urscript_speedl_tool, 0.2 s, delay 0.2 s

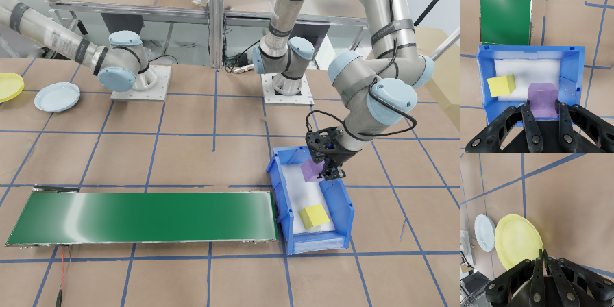R -1074 652 682, 47 88 1, -88 47 -1, 6. L 313 545 270, 0 100 1, -12 -1 99, 51. Camera 702, 5 86 50, 100 -6 0

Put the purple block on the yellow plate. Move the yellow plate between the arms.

speedl(in_tool([0.001, 0.002, 0.003, 0.00, 0.00, 0.00]), a=5) # right
rq_move(255) # right
speedl(in_tool([-0.003, -0.002, 0.005, 0.00, 0.00, 0.00]), a=5) # left
rq_move(226) # left
